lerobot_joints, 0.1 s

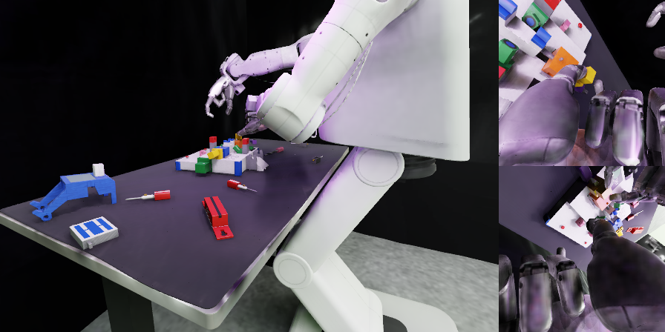R joints 91 -18 -4 36 -104 30 33, 594 -110 175, -30 21 -93, -91 -35 21, 54, tips -44 -63 202, -42 -126 201, -18 -75 99, 1 -78 90, 19 -87 80. L joints 42 -16 24 91 121 16 23, 481 -79 110, 91 15 -38, 18 -98 6, 24, tips -43 80 196, -41 111 196, -17 75 101, 3 76 93, 21 82 84. Camera -30 775 243, 47 -85 -26, -88 -48 0
{"right_j1.pos": 91.2, "right_j2.pos": -18.5, "right_j3.pos": -3.8, "right_j4.pos": 36.3, "right_j5.pos": -103.6, "right_j6.pos": 30.5, "right_j7.pos": 32.6, "right_grip.pos": 57, "right_thumb_x.pos": -44.2, "right_thumb_y.pos": -63.1, "right_thumb_z.pos": 202.2, "right_index_x.pos": -41.9, "right_index_y.pos": -126.3, "right_index_z.pos": 201.0, "right_middle_x.pos": -17.5, "right_middle_y.pos": -74.6, "right_middle_z.pos": 98.9, "right_ring_x.pos": 1.1, "right_ring_y.pos": -78.3, "right_ring_z.pos": 90.5, "right_little_x.pos": 19.4, "right_little_y.pos": -86.6, "right_little_z.pos": 80.0, "left_j1.pos": 41.9, "left_j2.pos": -15.9, "left_j3.pos": 24.2, "left_j4.pos": 91.5, "left_j5.pos": 121.0, "left_j6.pos": 15.8, "left_j7.pos": 23.2, "left_grip.pos": 25, "left_thumb_x.pos": -42.7, "left_thumb_y.pos": 79.7, "left_thumb_z.pos": 195.9, "left_index_x.pos": -41.0, "left_index_y.pos": 110.9, "left_index_z.pos": 196.1, "left_middle_x.pos": -16.6, "left_middle_y.pos": 74.8, "left_middle_z.pos": 100.8, "left_ring_x.pos": 2.7, "left_ring_y.pos": 75.8, "left_ring_z.pos": 92.7, "left_little_x.pos": 20.6, "left_little_y.pos": 82.5, "left_little_z.pos": 84.2}

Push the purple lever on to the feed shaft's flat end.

{"right_j1.pos": 91.2, "right_j2.pos": -18.5, "right_j3.pos": -3.8, "right_j4.pos": 36.3, "right_j5.pos": -103.6, "right_j6.pos": 30.5, "right_j7.pos": 32.6, "right_grip.pos": 59, "right_thumb_x.pos": -44.1, "right_thumb_y.pos": -63.6, "right_thumb_z.pos": 202.2, "right_index_x.pos": -41.8, "right_index_y.pos": -126.0, "right_index_z.pos": 201.0, "right_middle_x.pos": -17.5, "right_middle_y.pos": -74.6, "right_middle_z.pos": 98.9, "right_ring_x.pos": 1.1, "right_ring_y.pos": -78.3, "right_ring_z.pos": 90.5, "right_little_x.pos": 19.4, "right_little_y.pos": -86.7, "right_little_z.pos": 80.0, "left_j1.pos": 41.9, "left_j2.pos": -16.6, "left_j3.pos": 24.0, "left_j4.pos": 94.4, "left_j5.pos": 120.4, "left_j6.pos": 17.2, "left_j7.pos": 25.0, "left_grip.pos": 27, "left_thumb_x.pos": -42.3, "left_thumb_y.pos": 80.4, "left_thumb_z.pos": 195.6, "left_index_x.pos": -40.8, "left_index_y.pos": 110.4, "left_index_z.pos": 195.9, "left_middle_x.pos": -16.6, "left_middle_y.pos": 74.8, "left_middle_z.pos": 100.7, "left_ring_x.pos": 2.8, "left_ring_y.pos": 75.7, "left_ring_z.pos": 92.8, "left_little_x.pos": 20.6, "left_little_y.pos": 82.5, "left_little_z.pos": 84.2}
